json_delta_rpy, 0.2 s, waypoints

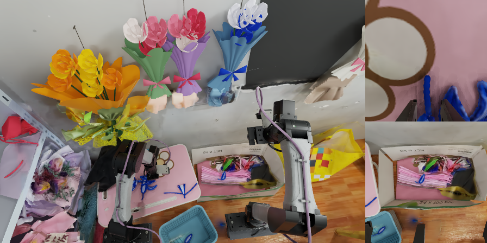R 272 -324 771, 44 -1 -90, -2 -100 0, 90. L 316 179 320, 0 1 -100, -100 -8 0, 19. Camera -93 12 1455, 57 -3 -82, -10 -99 -3

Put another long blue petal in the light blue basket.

{"right": {"position": {"x": -0.1, "y": 0.1, "z": 0.0}}, "left": {"position": {"x": 1.1, "y": -0.9, "z": -16.9}, "rotation": {"roll": -0.2, "pitch": -0.2, "yaw": 0.8}}}
